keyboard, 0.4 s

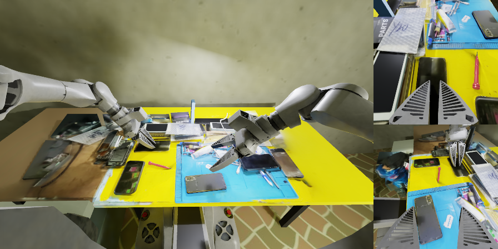R 108 449 385, -63 77 12, 18 0 98, 104. L -171 549 548, 53 85 2, 3 1 -100, 19. Base. Camera 575, 1 61 80, 100 -1 0

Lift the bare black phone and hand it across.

L> a2 s11
